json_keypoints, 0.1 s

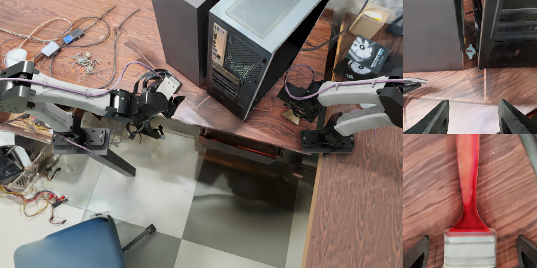R 137 -397 9, 33 -26 -91, -62 -79 0, 75. L 118 89 160, 62 -56 -54, -67 -74 0, 41. Camera -287 -6 979, 30 1 -95, 1 -100 -1
{"right": {"points": [97.6, -366.1, 118.3, 166.4, -359.6, 9.3, 107.6, -434.7, 9.4]}, "left": {"points": [43.6, 156.2, 224.7, 97.8, 65.9, 159.5, 139.0, 111.4, 159.7]}}

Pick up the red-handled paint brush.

{"right": {"points": [97.8, -366.0, 118.3, 164.9, -361.5, 9.3, 109.7, -432.1, 9.2]}, "left": {"points": [43.3, 156.3, 224.5, 98.0, 66.5, 159.3, 138.4, 111.0, 159.5]}}
